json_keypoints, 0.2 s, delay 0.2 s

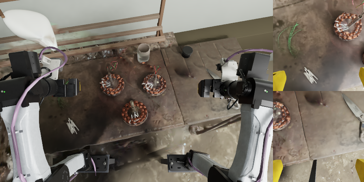R 269 -299 308, 45 -2 -89, -1 -100 2, 94. L 280 291 314, 48 -1 -88, -3 -100 -1, 94. Camera 19 3 867, 39 0 -92, 0 -100 -1
{"right": {"points": [214.6, -296.9, 415.0, 269.3, -241.9, 307.0, 268.7, -356.3, 309.0]}, "left": {"points": [222.4, 292.3, 419.7, 278.3, 234.2, 314.0, 281.2, 348.6, 314.6]}}

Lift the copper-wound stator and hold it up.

{"right": {"points": [207.8, -275.4, 397.4, 261.8, -226.3, 292.1, 268.0, -315.7, 291.8]}}
